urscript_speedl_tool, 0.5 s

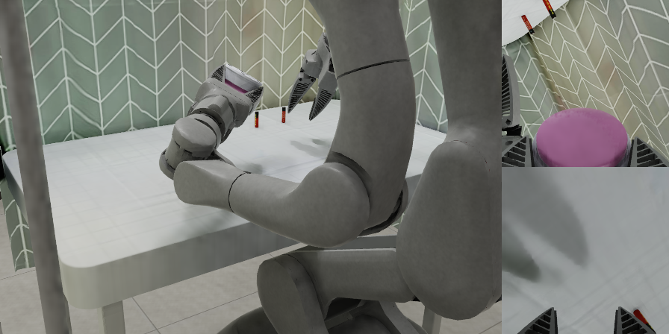R 126 350 1284, -31 84 44, -94 -33 -4, 47. L -21 243 1117, 23 -13 96, -87 -46 15, 80. Camera 427, 0 36 93, 100 -1 0

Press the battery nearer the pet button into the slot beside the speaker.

speedl(in_tool([-0.037, 0.066, 0.031, -0.17, -0.38, -0.54]), a=5) # right
rq_move(170) # right
speedl(in_tool([0.000, 0.000, 0.000, 0.00, 0.00, 0.00]), a=5) # left
rq_move(170) # left
